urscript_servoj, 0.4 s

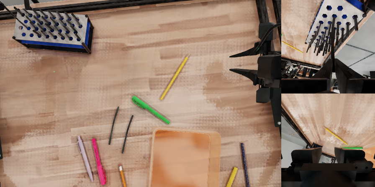R joints -52 34 17 -26 -27 -48, 124 -268 117, 25 75 -61, -94 3 -34, 30. L joints 85 94 79 -63 39 -122, 302 286 202, 4 -64 -77, 96 23 -15, 3. Camera 5 -8 699, 11 -1 -99, -11 -99 0
servoj([-0.9042, 0.5927, 0.2944, -0.4456, -0.4736, -0.8365]) # right
rq_move(160) # right
servoj([1.4828, 1.6357, 1.3779, -1.1063, 0.6844, -2.1380]) # left
rq_move(244) # left

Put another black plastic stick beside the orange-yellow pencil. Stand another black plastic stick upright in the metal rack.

servoj([1.4781, 1.6490, 1.2815, -0.9961, 0.6815, -2.1412]) # left
rq_move(255) # left
